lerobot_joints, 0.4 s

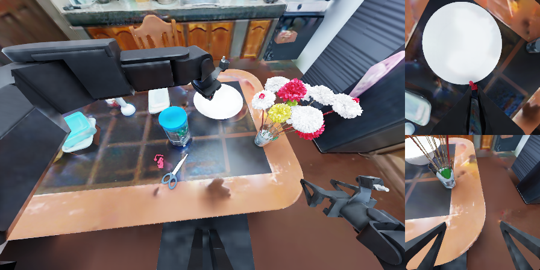R joints 55 17 -34 -131 -36 12 33, 271 -363 102, 79 0 -62, 0 -100 1, 99. L joints 76 -22 -89 94 78 23 -68, 592 0 175, 22 -24 -95, -76 -65 -1, 11. Torso joints 80. Base. Camera 216 27 509, 50 0 -87, 1 -100 0
{"right_j1.pos": 55.2, "right_j2.pos": 17.1, "right_j3.pos": -34.4, "right_j4.pos": -130.9, "right_j5.pos": -35.8, "right_j6.pos": 12.4, "right_j7.pos": 33.0, "right_grip.pos": 99, "left_j1.pos": 76.3, "left_j2.pos": -21.5, "left_j3.pos": -88.6, "left_j4.pos": 93.9, "left_j5.pos": 77.6, "left_j6.pos": 22.7, "left_j7.pos": -68.3, "left_grip.pos": 11, "t1.pos": 80.0, "forward.pos": 0.0, "left.pos": 0.0, "turn_left.pos": 0.0}

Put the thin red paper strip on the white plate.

{"right_j1.pos": 55.2, "right_j2.pos": 17.1, "right_j3.pos": -34.4, "right_j4.pos": -130.9, "right_j5.pos": -35.8, "right_j6.pos": 12.4, "right_j7.pos": 33.0, "right_grip.pos": 99, "left_j1.pos": 75.9, "left_j2.pos": -15.4, "left_j3.pos": -90.4, "left_j4.pos": 82.9, "left_j5.pos": 78.2, "left_j6.pos": 14.3, "left_j7.pos": -65.6, "left_grip.pos": 0, "t1.pos": 80.0, "forward.pos": 0.0, "left.pos": 0.0, "turn_left.pos": 0.0}
